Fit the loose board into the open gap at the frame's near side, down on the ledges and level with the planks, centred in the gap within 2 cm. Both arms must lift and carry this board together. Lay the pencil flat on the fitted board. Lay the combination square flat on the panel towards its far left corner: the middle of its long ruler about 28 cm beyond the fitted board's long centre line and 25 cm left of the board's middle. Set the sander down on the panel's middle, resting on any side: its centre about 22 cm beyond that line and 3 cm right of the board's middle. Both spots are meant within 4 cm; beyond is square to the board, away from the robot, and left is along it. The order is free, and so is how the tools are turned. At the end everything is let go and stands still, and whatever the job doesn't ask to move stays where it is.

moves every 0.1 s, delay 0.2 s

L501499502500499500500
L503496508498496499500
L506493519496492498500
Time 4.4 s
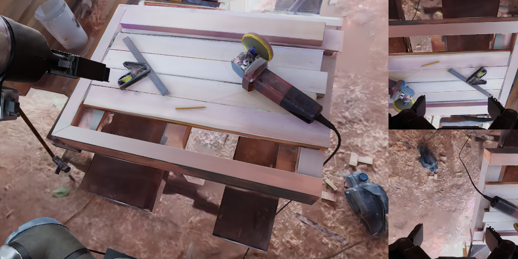C563 R584593282513588545405498531087 L437592327515588545405500532087

L510490530494487497500
L513490541493483496500
L515491552491479495500
L515496563490476494500
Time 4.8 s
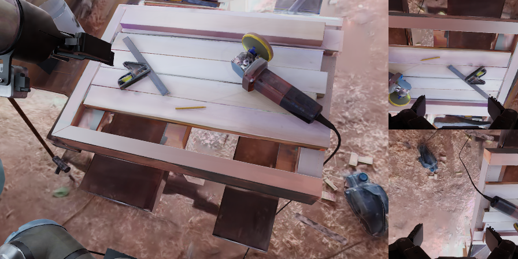C563 R584593282513588545405498531087 L441589338512591540401506515087

L515502573489473494500
L513511581489470494500
L510521588488468494500
L505533592488467494500
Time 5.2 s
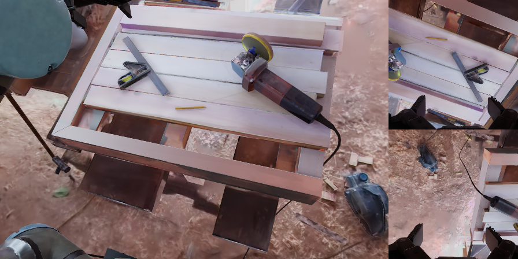C563 R584593282513588545405498531087 L446589360507594532402512485087

L500544594488467495500
L494555594488466495500
L488565590489467496500
L482572584489467496500
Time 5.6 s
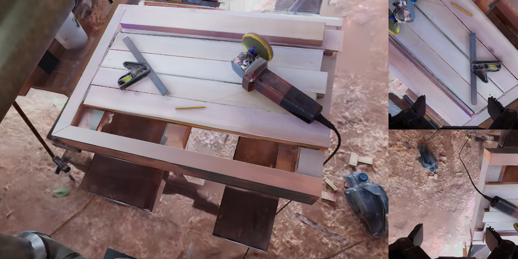C563 R584593282513588545405498531087 L447603394502598520418513445087

L478577575490469497500
L476577566491471497500
L475576554492474498500
L475569543493478499500
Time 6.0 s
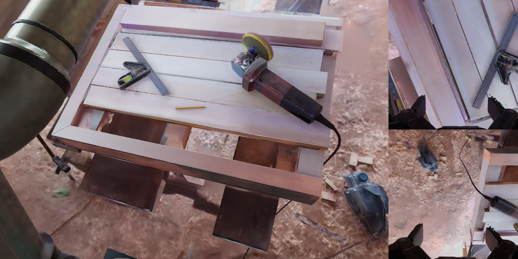C563 R584593282513588545405498531087 L441629422501600508446507416087

L478559533494481499500
L483545523495486500500
L489528514497491500500
L494513506499497500500
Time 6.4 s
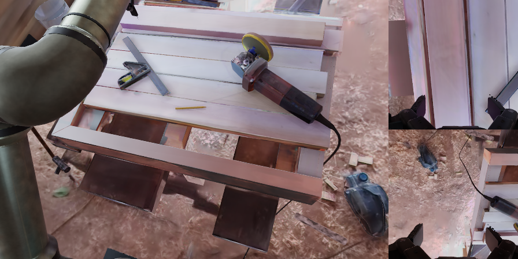C563 R584593282513588545405498531087 L432652436501600500470500405087

L497504502
hold
hold
hold
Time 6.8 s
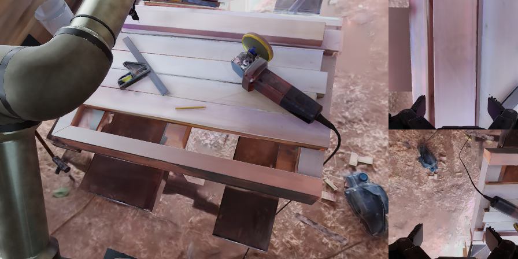C563 R584593282513588545405498531087 L431655437501600500471500404087

R501499502500499500500
R504496507498496499500
R508492516497492499500
R512489526495487498500
R515488536494483498500
R517490547492479497500
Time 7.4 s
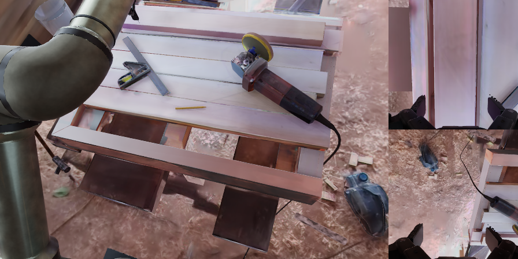C563 R587590289510590543402501520087 L431655437501600500471500404087

R518494559491476496500
R516501571490472496500
R512509582490470495500
R506520592489468495500
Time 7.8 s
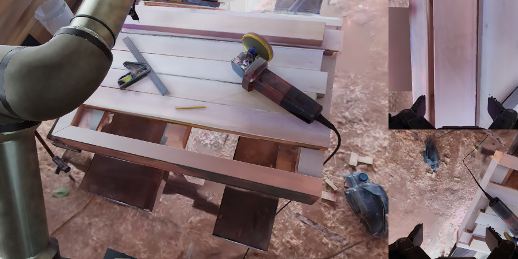C563 R593588307503593536400506494087 L431655437501600500471500404087

R497531600489467495500
R486543606489466495500
R474554607490466495500
R462564604491467494500
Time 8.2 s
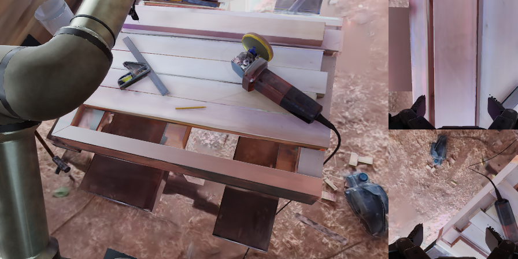C563 R593597341497597523412508454087 L431655437501600500471500404087

R452570597491467494500
R444575588491469495500
R440576577491471495500
R439575564492474496500
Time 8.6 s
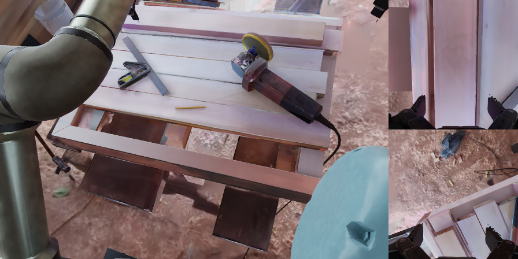C563 R578621377497599510438506421087 L431655437501600500471500404087

R442568551494477496500
R449558538495481497500
R460544526496486498500
R475528515498491499500
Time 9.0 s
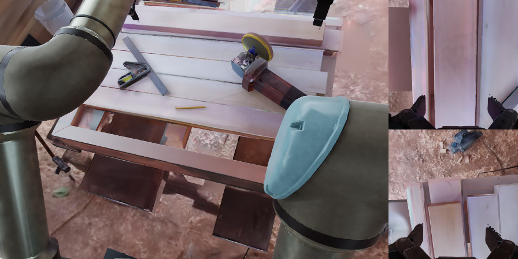C563 R558646398500600501464501407087 L431655437501600500471500404087

R489513506499496500500
R497504502
hold
hold
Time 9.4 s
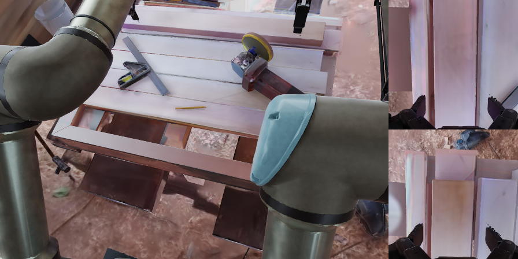C563 R552652401501600500472500404087 L431655437501600500471500404087

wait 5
R500506501 L500505500
R500511501 L500510501
R500514502 L500514501
R499513501 L499514501
R499512501 L499515500
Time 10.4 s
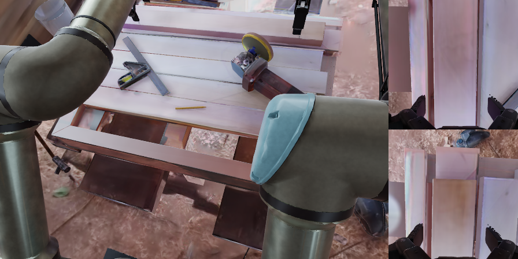C563 R552655402501600500472500404087 L431656437502600500471501404087

R500508500 L499511500
R500507501 L500510500
R500507501 L500510500
R500507500 L500510500
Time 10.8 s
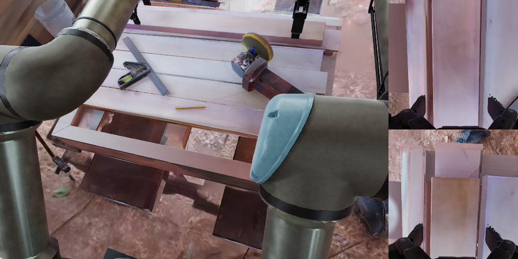C563 R551658402501600500472500404087 L431660437502600500471501404087

R500506499 L500509500
R500506500 L500508500
R500503500 L500507500
L500505500
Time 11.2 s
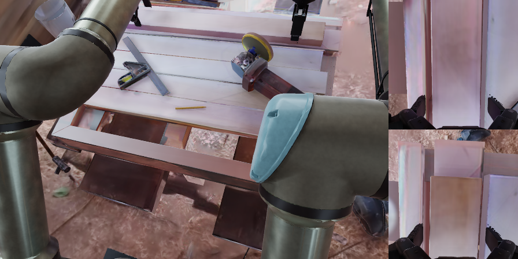C563 R551661402501600499472500404087 L431662437502600500471501404087

R500501499500500500460 L500504500499500500460
R500499500500500500460 L500504500499500500460
R500499500500500500460 L500502500499500500460
R500498500500500500460 L500501500500500500460
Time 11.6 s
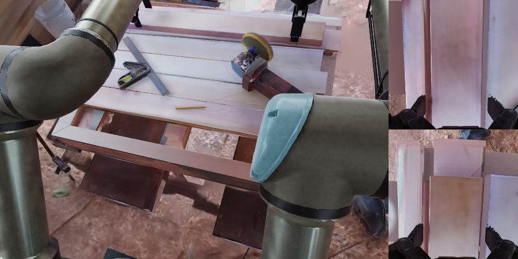C563 R551662402501600499472500404070 L431663437502600500471500404071

R500499501500500500460 L500501500500500500460
R500499501500500500460 L500501500500500500460
L500501500500500500460
hold
